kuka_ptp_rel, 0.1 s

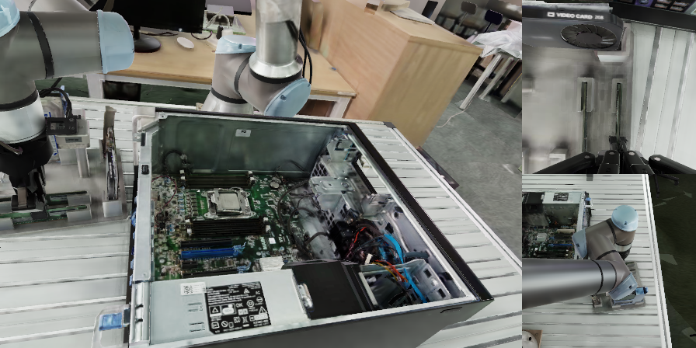R joints 28 -73 118 -135 -91 21, 350 -378 35, 0 0 -100, 99 13 0, 2. Camera 763 -214 491, -70 34 -63, 25 94 23

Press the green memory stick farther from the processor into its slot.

PTP_REL {A1 0.02, A2 -0.66, A3 -0.33, A4 0.97, A5 0.00, A6 0.02}
GRIP(0.3)
